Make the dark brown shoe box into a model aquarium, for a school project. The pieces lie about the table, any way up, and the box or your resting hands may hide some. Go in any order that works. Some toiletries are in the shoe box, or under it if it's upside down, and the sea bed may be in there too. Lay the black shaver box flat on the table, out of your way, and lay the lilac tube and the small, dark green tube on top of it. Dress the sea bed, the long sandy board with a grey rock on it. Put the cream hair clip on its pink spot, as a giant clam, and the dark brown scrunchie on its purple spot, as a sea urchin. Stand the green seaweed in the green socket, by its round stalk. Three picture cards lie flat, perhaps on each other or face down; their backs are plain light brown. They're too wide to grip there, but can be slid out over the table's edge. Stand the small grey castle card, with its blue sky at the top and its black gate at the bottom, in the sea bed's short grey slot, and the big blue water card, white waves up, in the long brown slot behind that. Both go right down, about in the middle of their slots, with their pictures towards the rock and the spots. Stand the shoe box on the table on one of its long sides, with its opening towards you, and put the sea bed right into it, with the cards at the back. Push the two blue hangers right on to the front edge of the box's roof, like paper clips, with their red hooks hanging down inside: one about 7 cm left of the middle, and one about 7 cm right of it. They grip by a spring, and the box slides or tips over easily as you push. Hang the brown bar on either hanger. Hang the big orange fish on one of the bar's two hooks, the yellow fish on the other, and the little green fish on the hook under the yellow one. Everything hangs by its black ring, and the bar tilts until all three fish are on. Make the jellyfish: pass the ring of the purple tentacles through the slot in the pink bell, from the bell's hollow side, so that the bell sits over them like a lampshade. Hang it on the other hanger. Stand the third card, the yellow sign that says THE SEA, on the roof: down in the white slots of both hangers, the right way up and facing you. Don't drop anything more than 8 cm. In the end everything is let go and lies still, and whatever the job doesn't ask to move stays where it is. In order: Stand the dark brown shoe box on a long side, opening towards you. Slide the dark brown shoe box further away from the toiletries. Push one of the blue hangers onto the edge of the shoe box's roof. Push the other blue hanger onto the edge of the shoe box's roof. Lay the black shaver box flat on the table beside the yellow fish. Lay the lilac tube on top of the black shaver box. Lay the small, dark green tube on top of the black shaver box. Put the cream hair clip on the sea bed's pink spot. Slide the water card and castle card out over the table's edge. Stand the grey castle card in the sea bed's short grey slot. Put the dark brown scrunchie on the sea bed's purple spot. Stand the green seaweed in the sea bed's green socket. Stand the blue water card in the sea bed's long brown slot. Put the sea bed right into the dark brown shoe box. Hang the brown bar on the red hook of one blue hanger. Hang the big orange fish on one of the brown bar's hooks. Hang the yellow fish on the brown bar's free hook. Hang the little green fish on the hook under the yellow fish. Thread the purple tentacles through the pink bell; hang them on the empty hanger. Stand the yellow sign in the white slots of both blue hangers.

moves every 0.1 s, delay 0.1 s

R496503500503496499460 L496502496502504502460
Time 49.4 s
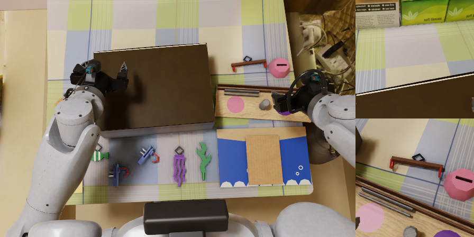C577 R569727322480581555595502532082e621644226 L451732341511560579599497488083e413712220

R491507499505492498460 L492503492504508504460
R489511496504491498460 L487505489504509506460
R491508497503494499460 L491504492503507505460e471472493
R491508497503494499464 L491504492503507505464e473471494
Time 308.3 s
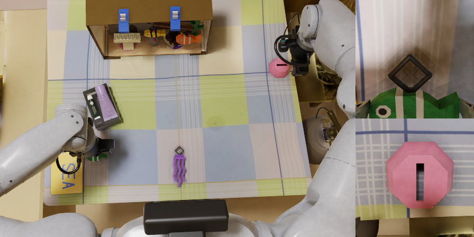C577 R586766354500600500499500600081e586656292 L436772281501599486600500506061e386675240

L500499500
hold
L508493512508501499490
L517487524515502499490
L514489517510501499490
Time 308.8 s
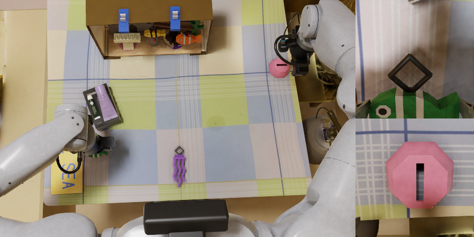C577 R586766354500600500499500600081e586656292 L437770285500600494600500505061e386674240

L515490517510501499490
L518488526515502499490
L516490517511502498490
L515491517511501498490
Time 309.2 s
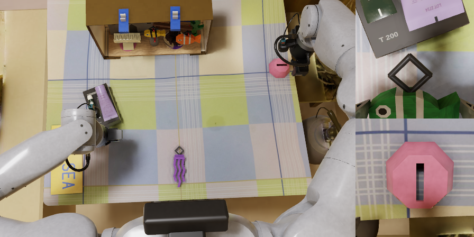C577 R586766354500600500499500600081e586656292 L443766294501599512600499503061e386674240

L517489525515502498490
L515491517510502498490
L515492518510501499490
L517489527515502499490
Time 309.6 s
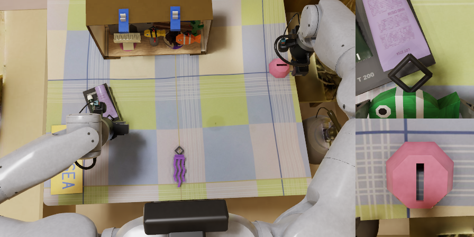C577 R586766354500600500499500600081e586656292 L448763302502596528600497501061e386675240

L515492518511502498490
L515494518510501498490
L517493526514502499490
L515495519510502499490
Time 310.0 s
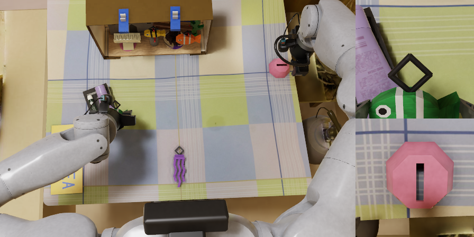C577 R586766354500600500499500600081e586656292 L453759313504588547600497498061e388678242

L514497518510501499490
L516495528514501499490
L514498519510501498490
L514499520510501498490
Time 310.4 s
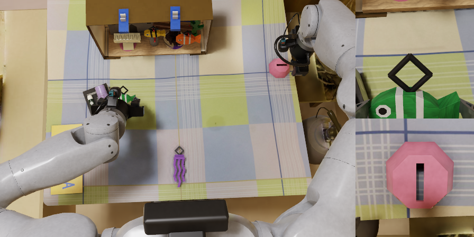C577 R586766354500600500499500600081e586656292 L459757323505579561600497496061e391683245

L516499527514502499490
L514500520510502499490
L514502519510501499490
L517500528514501499490
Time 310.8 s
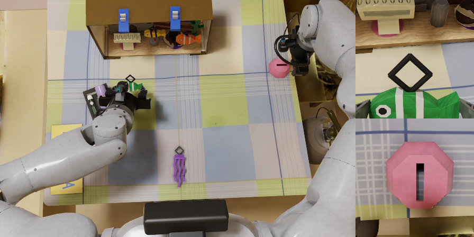C577 R586766354500600500499500600081e586656292 L464756333507567574600497493061e394688248

L514503519510502499490
L514503520510501499490
L516504527514501499490
L515505520510502499490
